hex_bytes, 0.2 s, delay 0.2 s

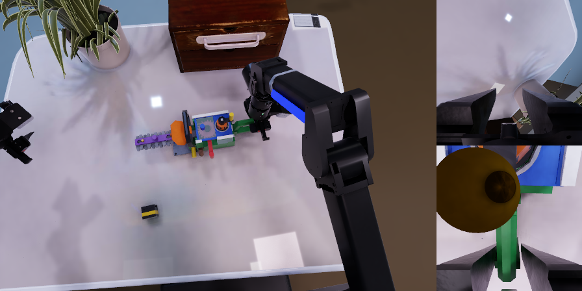R 100 708 297, 0 100 -3, -18 3 98, 31. L -535 577 234, -1 80 60, -64 -47 61, 40. Camera 759, -2 95 30, 100 2 0

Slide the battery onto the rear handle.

7D781E6D97E08158018356DE5558779477C4892605
